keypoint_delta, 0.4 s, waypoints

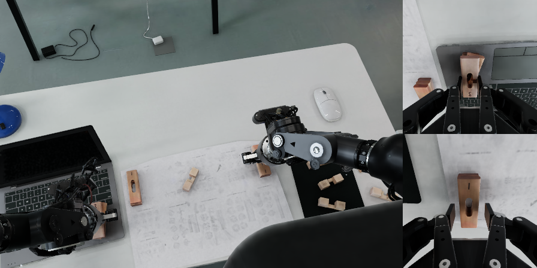R 164 923 387, -6 96 26, -98 0 -21, 46. L -261 917 218, -5 97 26, -98 0 -21, 28. Camera 964, 0 90 44, 100 0 0

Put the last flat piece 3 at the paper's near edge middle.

R531481493531497527453495505 L500493499513501502488501496
